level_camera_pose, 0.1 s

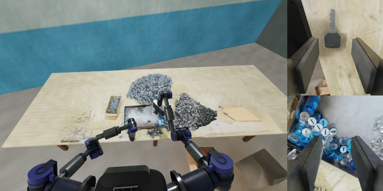R 129 1133 743, 0 100 1, -58 -1 82, 28. L -116 1223 547, 1 100 1, 14 -1 99, 34. Camera 1252, -1 75 67, 100 2 0
R532783436500600501442499582028 L471806387501600501514499599034

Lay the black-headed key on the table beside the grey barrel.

R532783436499600500441499581028 L471806387500600500514500599033
